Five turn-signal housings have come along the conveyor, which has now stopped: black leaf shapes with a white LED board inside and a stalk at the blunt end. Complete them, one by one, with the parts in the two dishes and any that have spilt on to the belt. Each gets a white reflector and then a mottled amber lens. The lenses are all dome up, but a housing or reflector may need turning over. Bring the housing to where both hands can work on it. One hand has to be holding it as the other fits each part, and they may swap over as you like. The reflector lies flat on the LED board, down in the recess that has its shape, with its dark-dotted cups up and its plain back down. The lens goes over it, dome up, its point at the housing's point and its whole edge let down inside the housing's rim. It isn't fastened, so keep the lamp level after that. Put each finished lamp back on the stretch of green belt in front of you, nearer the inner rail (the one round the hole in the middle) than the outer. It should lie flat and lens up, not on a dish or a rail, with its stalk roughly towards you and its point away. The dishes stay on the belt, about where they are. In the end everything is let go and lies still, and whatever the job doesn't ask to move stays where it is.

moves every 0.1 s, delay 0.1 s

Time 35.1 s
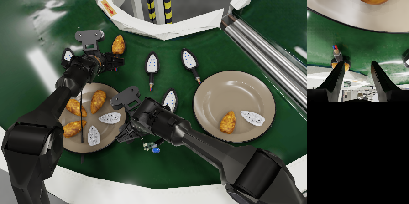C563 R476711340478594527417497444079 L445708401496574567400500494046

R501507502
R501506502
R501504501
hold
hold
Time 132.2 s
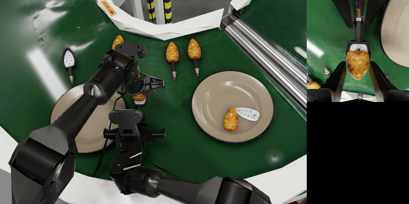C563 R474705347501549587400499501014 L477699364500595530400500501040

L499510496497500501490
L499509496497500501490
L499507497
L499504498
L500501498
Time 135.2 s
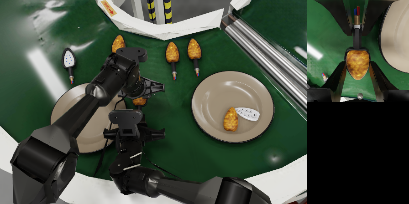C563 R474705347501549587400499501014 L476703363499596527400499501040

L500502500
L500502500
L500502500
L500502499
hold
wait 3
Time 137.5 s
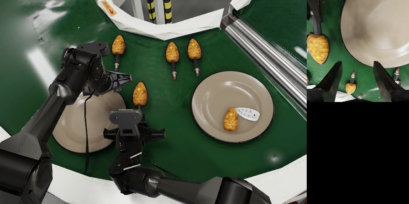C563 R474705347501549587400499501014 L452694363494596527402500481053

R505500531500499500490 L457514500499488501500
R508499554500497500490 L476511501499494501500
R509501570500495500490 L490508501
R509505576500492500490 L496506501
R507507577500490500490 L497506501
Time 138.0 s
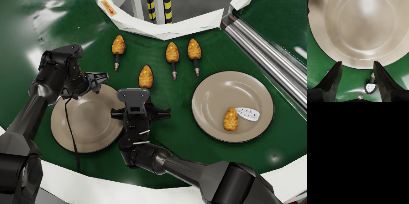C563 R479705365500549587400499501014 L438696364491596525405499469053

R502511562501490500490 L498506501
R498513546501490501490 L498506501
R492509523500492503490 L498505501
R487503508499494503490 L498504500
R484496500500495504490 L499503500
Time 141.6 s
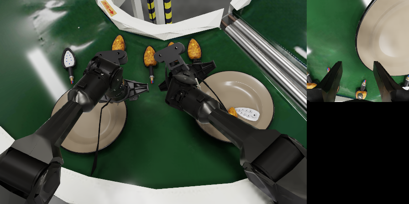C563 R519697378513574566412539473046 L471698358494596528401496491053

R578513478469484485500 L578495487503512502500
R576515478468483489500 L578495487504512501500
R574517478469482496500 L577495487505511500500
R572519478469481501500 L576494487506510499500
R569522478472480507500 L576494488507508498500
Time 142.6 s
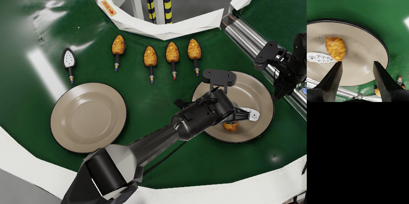C563 R579702363501599510437509423046 L533704346507592540401500516053

R485514498496498509500 L525490496505501497500
R483513498496500508500 L510485500504500498500
R484513498496501507500 L502481502504500498500
R484513499496501507500 L501479503504500498500
R486510500498501507500 L501479502504500498500
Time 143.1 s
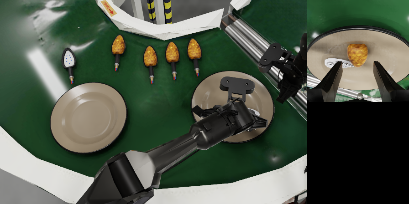C563 R579705363497600507438504421046 L542707343508591541401501517053

R489505500499500505500 L501479502504500498500
R493501500500500503500 L501481501503500498500
R497501499 L501484500
L501489500
L500495500
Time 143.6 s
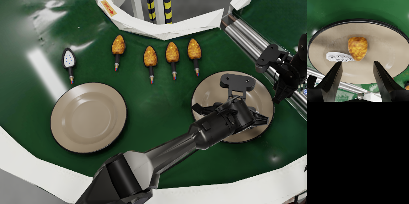C563 R577706363493600506438500421046 L542703344509589544401502517053

hold
hold
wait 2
L501511500
L501521500499500501500
L502529500499499502500
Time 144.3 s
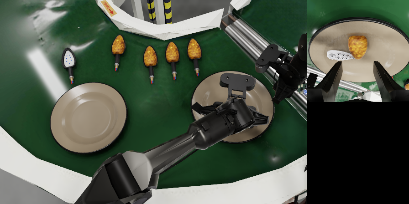C563 R577706363492600506438500421046 L542704344509589544401502517053

L503533501
L502527501
L501520501
L501512500
L501508500
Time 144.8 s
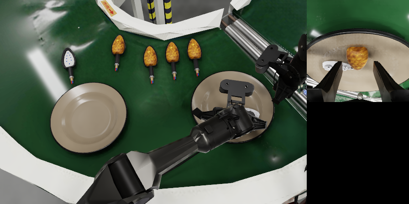C563 R577706363492600506438500421046 L542710344508590544401501516053

L501508500
L501508500
L501508500
L500506500
L500504500
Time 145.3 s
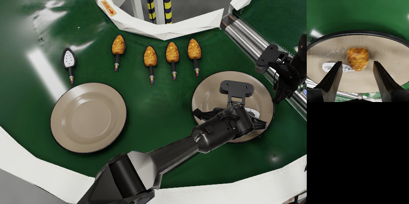C563 R577706363492600506438500421046 L542711344508590544401501516053

hold
hold
hold
hold
L500499500500500500474
L500499500500500500474
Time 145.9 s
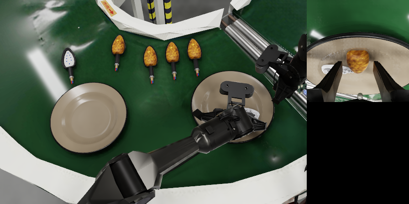C563 R577706363492600506438500421046 L542712344508590544401501516042

L500500500500500500486
L500500500500500500489
L500499500500500500489
L500499500500500500489
L498487499500502499490
L495474497500504499490
R487497494500497500500 L481466487498519498490
R474495488499493500500 L467461478496533498490
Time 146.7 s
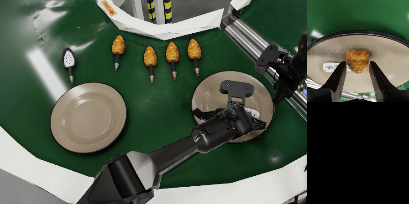C563 R577706362492600506438500421046 L541709343509590543402501520040

R456492479499488500500 L458470473498541496490
R444490473499484500500 L456479473502542493490
R450495474498486500500 L457492472506538492490
R459501478498488500500 L459501471510535491490
R478502487498493500500 L463516471511530493490
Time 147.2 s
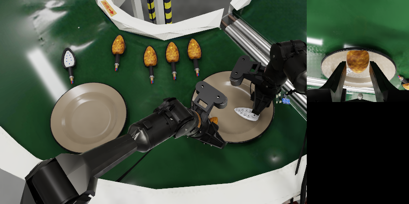C563 R556704354492600502455498411046 L518699329535589529430504571040

R492501494499497499500 L464529474512526495490
L476537484507516498490
L487540492502508501490
L498526501
R502499500 L502517504498497499490
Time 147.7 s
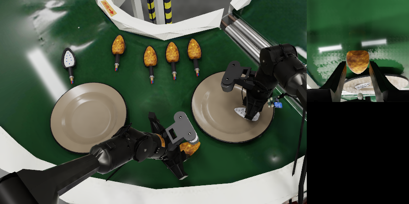C563 R554705353492600501457498410046 L507709320543586526453497588040

L502512504497496498490
L502510503496496498490
L502510502496496498490
L502511502496496499490
L502508502497496499490
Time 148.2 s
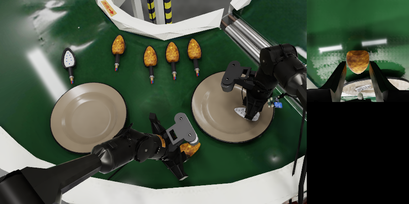C563 R554705353492600501457498410046 L507711320544586526453497588040

L501504502
hold
hold
hold
hold
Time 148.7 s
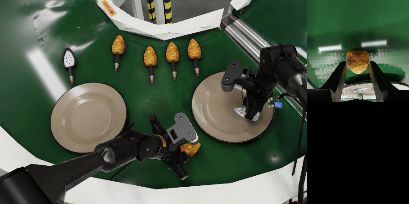C563 R554705353492600501457498410046 L508713321543586525451499587040

L499503501
L498506501
L498505501
L498504499
L499503499500502500515
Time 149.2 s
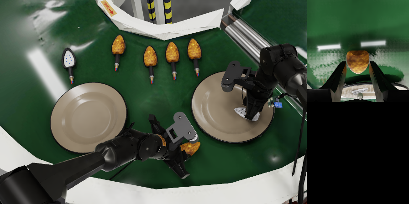C563 R554705353492600501457498410046 L508714322544586526449500586040

L499502498500502500515
L498502498500502501510
L498502498
L498502498
L499501498
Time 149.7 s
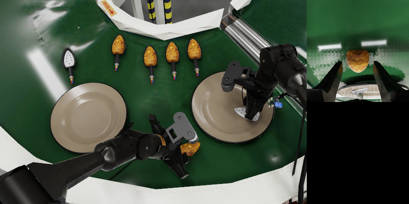C563 R554705353492600501457498410046 L507714321544586525450500586053

L499489498
L499477499
L483471511501493499500
L468468524503485497500
L449473537504476497500
L438480542503472498500
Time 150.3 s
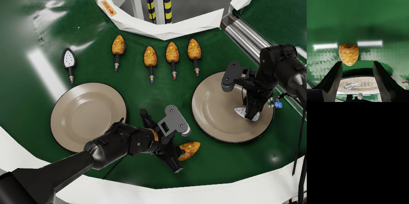C563 R554705353492600501457498410046 L501707326542586531443499582053

L432486544502469498477
L430488545503469498477
L430489546503469498488
L430488547504469498500
L431487549505469498500
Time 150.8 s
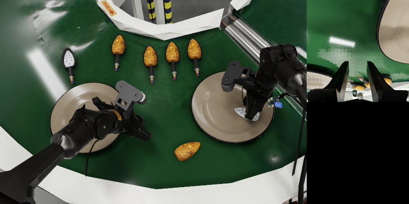C563 R554705353492600501457498410046 L474703345525585546414498551031

L432486552507470498500
L431488553507471499500
L430490553507472499500
L430490554508473499500
L430489554509474499500
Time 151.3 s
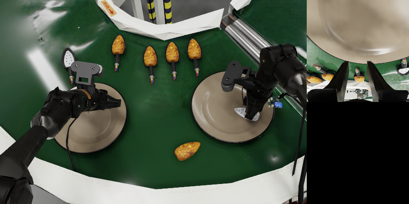C563 R554705353492600501457498410046 L445702365503583556401497510031

L431489553510476499500
L431489552511477499500
L442491544510482500500
L454492537509486500500
L473489525507492501500
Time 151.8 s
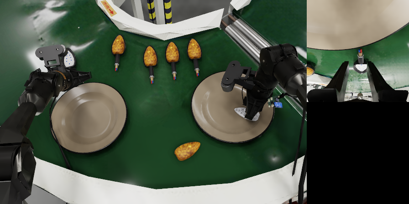C563 R554705353492600501457498410046 L419705384485580558403499476031

L488486517506497501500
L496482512506500502500
L498481509506501502500
L499481508506501502500
L499481509506501502500
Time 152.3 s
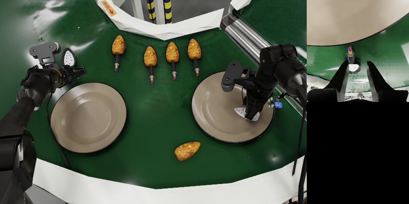C563 R554705353492600501457498410046 L414707388482579558404500471031

L499483508505501501500
L499486506504500501500
L500490503503500501500
L500494501
L501497500
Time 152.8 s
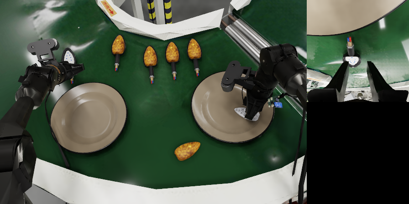C563 R554705353492600501457498410046 L414703390481576562404500471031

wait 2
L501502499
L501502499
L501502499
L501502499
hold
R500505494501500501500
R500510489
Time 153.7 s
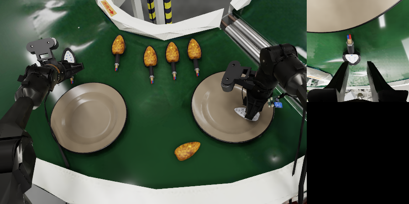C563 R554705353492600501457498410046 L413702390481576562404500471031

R500519488
R499525490498500500500
R498520494
R497513496
R497510496
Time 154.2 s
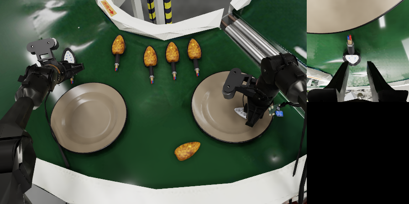C563 R555709350492600503456499410046 L414702390481576562404500471031

R498510495
R498510495
R498509496
R498507497
R499505498
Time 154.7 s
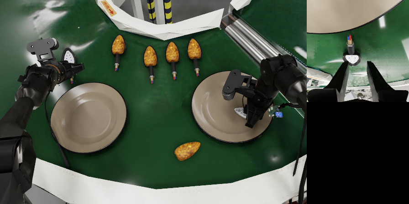C563 R555710350492600502456498410046 L414702390481576562404500471031

R499502498
hold
hold
hold
R500502499499500500491
R500504499498500500491
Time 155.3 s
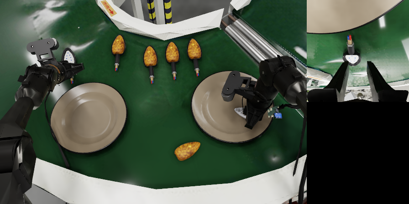C563 R555711349492600501457497410042 L414702390481576562404500471031

R500504499498500500495
R500502499
hold
R499501500
R499501500500500500486
R499501500500500500486
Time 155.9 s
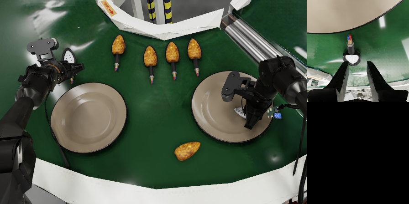C563 R555711349492600501457497410035 L414702390481576562404500471031

R500501500500500500492
R500501500499500500492
R500501500499500500492
R499487500502501500490
R500474499504501501490
R495451494508512503490
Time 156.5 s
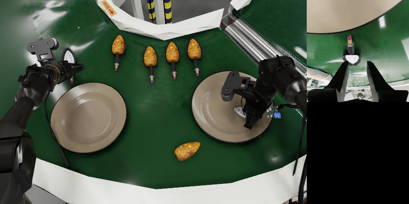C563 R554711349492600501457497410032 L414702390481576562404500471031

R491432490513523506490
R484434483513537509490
R482446477510546510490
R482464474504550511490
R482475476502552512490
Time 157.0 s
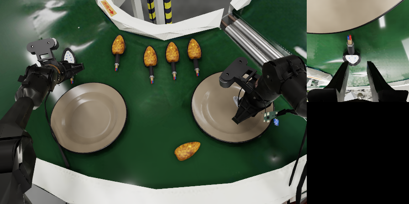C563 R546688341488598518420501440032 L414702390481576562404500471031

R482484477500551512490
R483490478500552512490
R483496479499551512490
R483500479498551512490
R482506480498550510490
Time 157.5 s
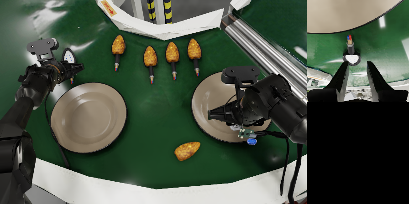C563 R536686329489597522401487508032 L414702390481576562404500471031

R481510481498550509490
R481519482498549506490
R481526483497549504490
R483543485496546498490
R485557486494543493490
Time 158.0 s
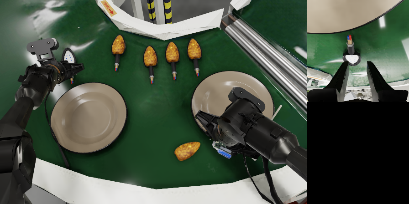C563 R527693319497598520426484566032 L414702390481576562404500471031

R493558493495530490490
R499551498496517488490
R504530504499506491490
R505513506501502494490
R505501508503500497490
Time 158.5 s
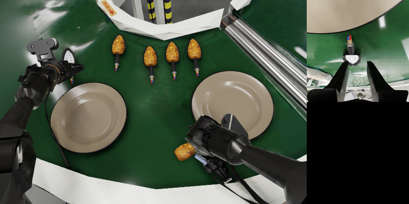C563 R523712314512599509452498588032 L414702390481576562404500471031

R504498508503499498490
R505497508503499498490
R505497508503499497490
R504498507503499498490
R504499504
